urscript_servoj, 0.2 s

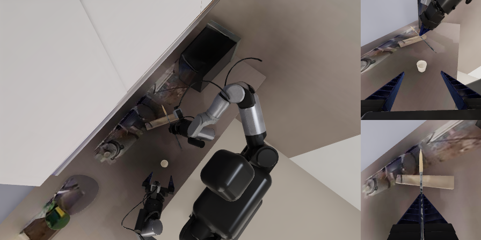R joints 64 -159 -65 -131 -41 58 57, 433 -131 68, 67 3 -74, -34 -88 -34, 6. L joints 14 48 8 -138 90 53 134, 295 120 93, 42 -80 -42, -88 -47 0, 99. Camera 160 129 1451, 17 -22 -96, -78 -63 0
servoj([1.1257, -2.7766, -1.1301, -2.2860, -0.7154, 1.0183, 0.9868]) # right
rq_move(240) # right
servoj([0.2517, 0.8384, 0.1383, -2.4020, 1.5733, 0.9294, 2.3474]) # left
rq_move(11) # left

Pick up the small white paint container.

servoj([1.1403, -2.7921, -1.1301, -2.2749, -0.7064, 1.0314, 1.0033]) # right
rq_move(255) # right
servoj([0.2520, 0.8384, 0.1387, -2.4020, 1.5742, 0.9296, 2.3486]) # left
rq_move(9) # left
